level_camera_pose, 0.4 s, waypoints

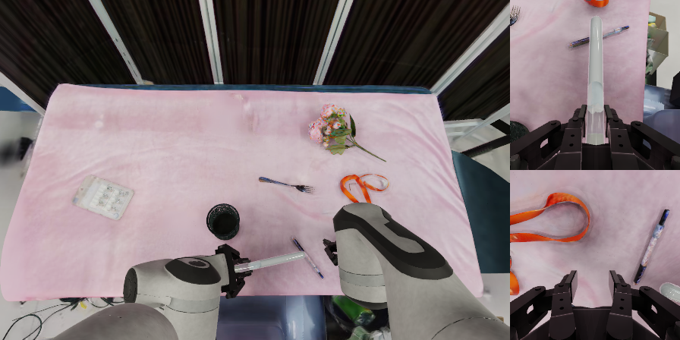R 216 802 103, -27 91 32, -77 0 -64, 38. L -31 807 25, 60 79 13, 21 1 -98, 19. Camera 867, 0 93 36, 100 1 0
R554700276473591532423500436038 L492702256560579513521501402019

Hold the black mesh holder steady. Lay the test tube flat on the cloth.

R549700265469587539421500438038 L488706254561578513521500402000
